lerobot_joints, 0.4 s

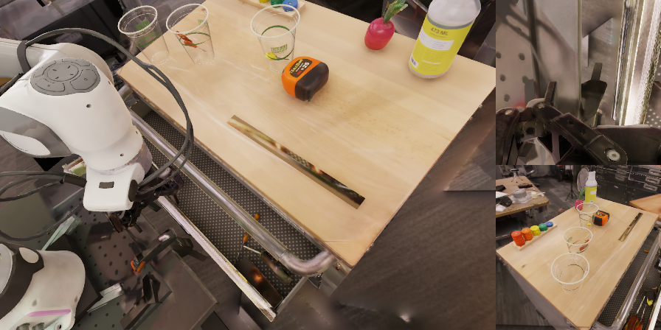R joints -74 -77 106 -165 91 102 32, 233 -30 -73, -22 -2 -97, 97 2 -22, 86. Camera 320 -372 451, 20 46 -86, 71 -68 -20
{"j1.pos": -74.0, "j2.pos": -77.2, "j3.pos": 106.3, "j4.pos": -165.3, "j5.pos": 91.0, "j6.pos": 102.1, "j7.pos": 31.7, "grip.pos": 99}

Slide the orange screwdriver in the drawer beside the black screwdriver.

{"j1.pos": -83.3, "j2.pos": -77.5, "j3.pos": 108.1, "j4.pos": -157.3, "j5.pos": 82.3, "j6.pos": 98.0, "j7.pos": 31.2, "grip.pos": 99}
